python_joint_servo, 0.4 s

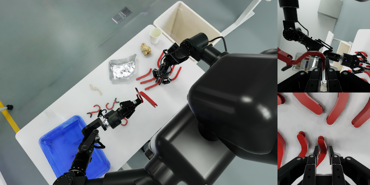R joints 72 -3 -67 56 -106 -14 17, 298 -182 16, -4 26 -97, -98 -18 -1, 25. L joints -54 46 2 -93 34 -47 -34, 239 56 338, -11 -99 -8, -29 11 -95, 8. Camera 112 169 1121, 19 -18 -96, -67 -74 0
right.servo_j([1.261, -0.051, -1.176, 0.978, -1.854, -0.244, 0.303])
right.gripper.move(0.025)
left.servo_j([-0.951, 0.795, 0.039, -1.622, 0.588, -0.828, -0.598])
left.gripper.move(0.008)

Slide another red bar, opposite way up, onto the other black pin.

right.servo_j([1.237, -0.078, -1.100, 0.959, -1.910, -0.209, 0.335])
right.gripper.move(0.000)
left.gripper.move(0.000)
